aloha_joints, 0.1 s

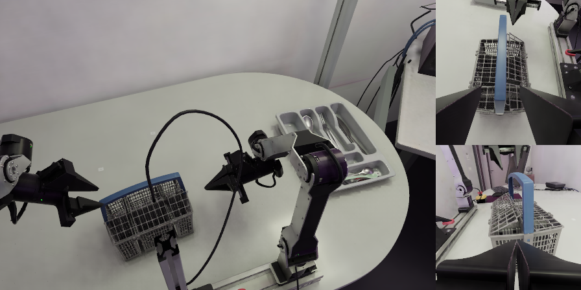R joints -5 95 41 -37 -74 -88, 248 -148 148, 8 96 -28, 99 -10 -4, 0. L joints -9 81 69 -65 39 67, 255 128 238, 9 -65 -75, -99 -12 -2, 51. Camera -213 -5 867, 62 -23 -75, -34 -94 0
[-0.164, 1.406, 1.209, -1.129, 0.689, 1.168, 0.57, -0.094, 1.663, 0.721, -0.644, -1.290, -1.535, 0.00]

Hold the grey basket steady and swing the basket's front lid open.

[-0.181, 1.452, 1.243, -1.163, 0.681, 1.201, 0.56, -0.061, 1.681, 0.739, -0.631, -1.293, -1.564, 0.00]
